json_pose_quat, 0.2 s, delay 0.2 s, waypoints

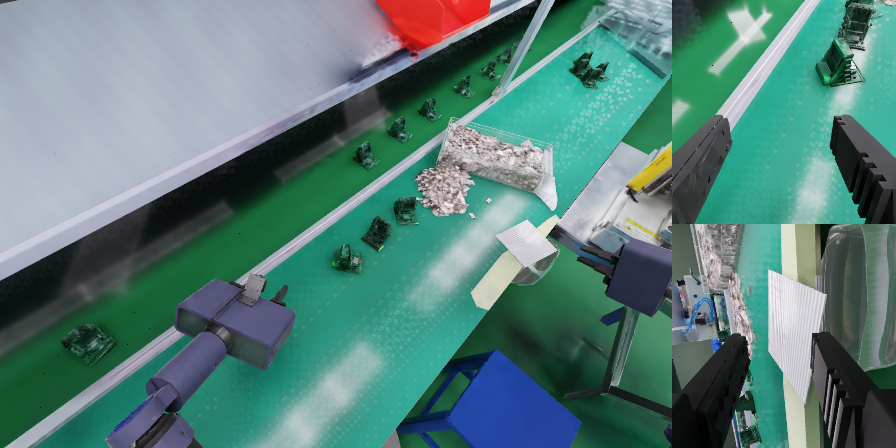R 501 -682 57, 81 39 -44, -39 -21 -90, 26. L 467 40 138, 72 -41 -56, -50 -87 0, 44. Base. Head -8 55. Camera 219 -11 678, 56 -13 -82, -14 -99 6
{"right": {"position": [0.501, -0.682, 0.057], "rotation": [0.447, -0.722, 0.444, -0.285], "gripper": 0.026}, "left": {"position": [0.467, 0.040, 0.138], "rotation": [0.122, 0.855, -0.227, 0.451], "gripper": 0.044}, "base": [0.000, 0.000, 0.000], "head": [-0.139, 0.958]}

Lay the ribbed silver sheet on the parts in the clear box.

{"right": {"position": [0.501, -0.680, 0.049], "rotation": [0.464, -0.709, 0.441, -0.296]}, "left": {"rotation": [0.122, 0.854, -0.227, 0.452], "gripper": 0.045}, "head": [-0.139, 0.956]}
